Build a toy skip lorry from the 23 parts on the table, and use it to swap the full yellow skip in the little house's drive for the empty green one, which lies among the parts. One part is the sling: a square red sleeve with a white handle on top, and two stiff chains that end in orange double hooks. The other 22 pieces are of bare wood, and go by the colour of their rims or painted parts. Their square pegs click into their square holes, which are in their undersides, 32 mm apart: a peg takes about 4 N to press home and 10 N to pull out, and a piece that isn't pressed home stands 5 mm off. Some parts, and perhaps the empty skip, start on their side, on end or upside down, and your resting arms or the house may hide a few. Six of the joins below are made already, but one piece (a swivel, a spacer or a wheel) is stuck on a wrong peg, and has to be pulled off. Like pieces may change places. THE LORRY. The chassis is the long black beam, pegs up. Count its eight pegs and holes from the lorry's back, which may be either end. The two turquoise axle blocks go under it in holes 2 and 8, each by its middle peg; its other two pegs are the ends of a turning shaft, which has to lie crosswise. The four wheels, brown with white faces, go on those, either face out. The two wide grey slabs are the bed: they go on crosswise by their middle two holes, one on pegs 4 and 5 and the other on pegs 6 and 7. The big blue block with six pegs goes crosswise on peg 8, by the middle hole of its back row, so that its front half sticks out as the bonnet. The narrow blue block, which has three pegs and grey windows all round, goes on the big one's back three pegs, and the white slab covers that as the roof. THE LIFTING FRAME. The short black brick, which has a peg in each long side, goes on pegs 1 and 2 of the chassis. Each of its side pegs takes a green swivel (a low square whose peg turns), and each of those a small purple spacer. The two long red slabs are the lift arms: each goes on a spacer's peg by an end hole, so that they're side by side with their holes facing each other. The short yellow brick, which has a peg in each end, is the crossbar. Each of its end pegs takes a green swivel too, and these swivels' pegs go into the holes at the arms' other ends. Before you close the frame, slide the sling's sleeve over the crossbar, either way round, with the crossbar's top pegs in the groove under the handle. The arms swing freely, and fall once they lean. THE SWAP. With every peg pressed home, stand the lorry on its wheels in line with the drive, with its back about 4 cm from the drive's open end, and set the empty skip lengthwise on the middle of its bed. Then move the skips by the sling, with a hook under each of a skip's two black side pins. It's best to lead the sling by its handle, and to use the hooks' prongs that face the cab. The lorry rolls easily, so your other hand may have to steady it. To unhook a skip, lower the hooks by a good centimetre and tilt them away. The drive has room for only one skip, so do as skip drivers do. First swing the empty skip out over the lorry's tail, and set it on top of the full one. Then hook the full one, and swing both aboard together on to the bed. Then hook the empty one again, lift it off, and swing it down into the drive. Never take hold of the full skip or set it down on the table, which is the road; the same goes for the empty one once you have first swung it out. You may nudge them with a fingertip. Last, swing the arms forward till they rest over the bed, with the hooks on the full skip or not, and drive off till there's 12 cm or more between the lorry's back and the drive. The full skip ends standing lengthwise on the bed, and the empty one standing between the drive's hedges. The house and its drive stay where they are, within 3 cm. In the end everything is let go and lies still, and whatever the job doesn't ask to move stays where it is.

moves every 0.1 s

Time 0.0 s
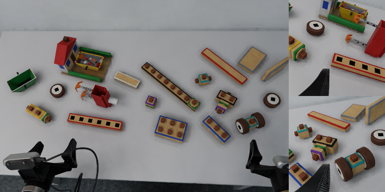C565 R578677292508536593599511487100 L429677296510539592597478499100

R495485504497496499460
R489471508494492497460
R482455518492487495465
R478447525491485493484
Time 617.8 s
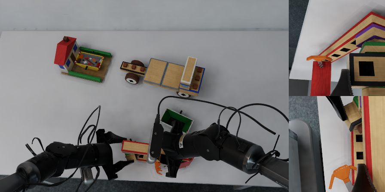C565 R501683290449585511516497599031 L478694292566571523468499595063

R501507499499501499470
R501507499499501499470
R502507499499501498470
R502507499
R501507499
R501506499
R501506499
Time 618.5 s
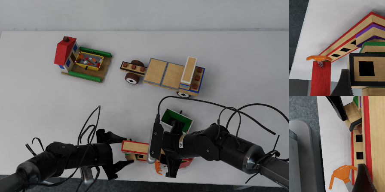C565 R501683290449585511516497599031 L478694292566571523468499595063

R501506499
R502506499
R502506499
R501506499
R500501500500500500490
R499496501501501501490 L499500500
R499497501
R499497501
R499498501 L500500500500500500527
R499498501 L500500500500500500527
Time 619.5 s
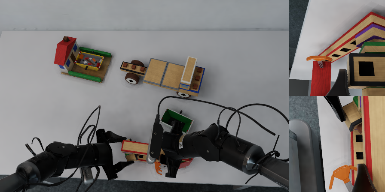C565 R500683290449585511516497599031 L478694292566571523468498595076

R499497501 L500500500500500500522
R499497501
R499498501
R500498501
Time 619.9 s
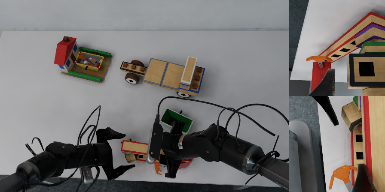C565 R500683289449585511517497599031 L478694292566571523469498595089

R500498501
R500498501 L495494498
R500498501 L491487497
R500498501 L485480494
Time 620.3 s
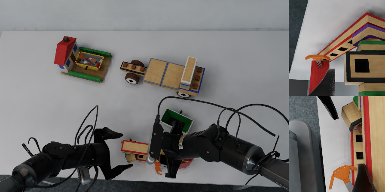C565 R500683289449585511517497599031 L476692292566571524467498595089

R499498501 L482475491
R499491501 L484479491
R499483501 L487485491
R506479498501499499490 L492489480501500499500
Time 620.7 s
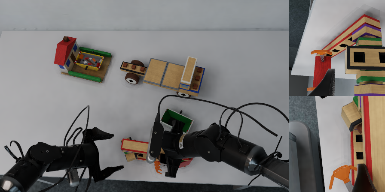C565 R501681290448585513517496598031 L470686290566571525468498595089

R513479495502498497490 L495489468502498498500
R515484494502498496490 L497493465501497498500
R517482501506496493490 L499487471505499498500
R517478508511494491490 L500477479511502498500
